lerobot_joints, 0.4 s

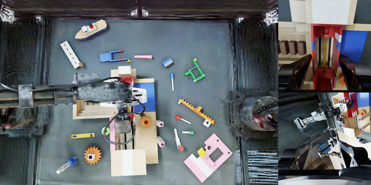R joints -65 -42 12 60 91 -123, 60 -234 469, -17 87 -46, -32 -49 -81, 59. L joints 7 18 9 0 62 91, 55 49 75, 0 -1 -100, 9 -100 1, 61. Camera 0 1 699, 12 0 -99, 1 -100 0
{"right_j1.pos": -65.4, "right_j2.pos": -42.2, "right_j3.pos": 12.3, "right_j4.pos": 59.9, "right_j5.pos": 91.3, "right_j6.pos": -123.4, "right_grip.pos": 96, "left_j1.pos": 7.3, "left_j2.pos": 18.1, "left_j3.pos": 8.7, "left_j4.pos": -0.3, "left_j5.pos": 62.0, "left_j6.pos": 91.1, "left_grip.pos": 99}

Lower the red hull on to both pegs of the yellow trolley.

{"right_j1.pos": -60.8, "right_j2.pos": -40.3, "right_j3.pos": 14.9, "right_j4.pos": 55.3, "right_j5.pos": 88.4, "right_j6.pos": -119.3, "right_grip.pos": 59, "left_j1.pos": 7.0, "left_j2.pos": 16.5, "left_j3.pos": 6.8, "left_j4.pos": -0.6, "left_j5.pos": 65.2, "left_j6.pos": 91.3, "left_grip.pos": 100}
